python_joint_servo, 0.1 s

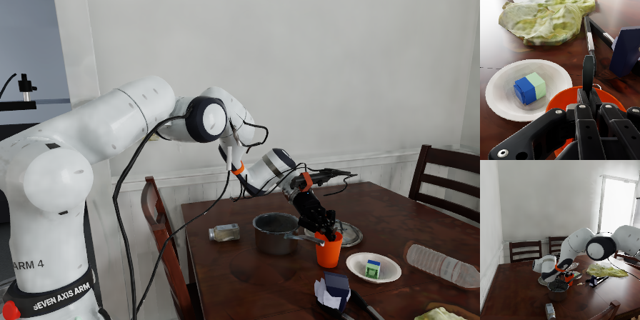R joints 3 66 -3 -64 -53 89 -44, 631 -218 94, -40 -83 -38, -90 43 0, 7. Camera -125 -592 527, 70 67 -24, 69 -73 -3
arm.servo_j([0.046, 1.143, -0.046, -1.114, -0.918, 1.555, -0.761])
arm.gripper.move(0.007)

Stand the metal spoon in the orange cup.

arm.gripper.move(0.022)
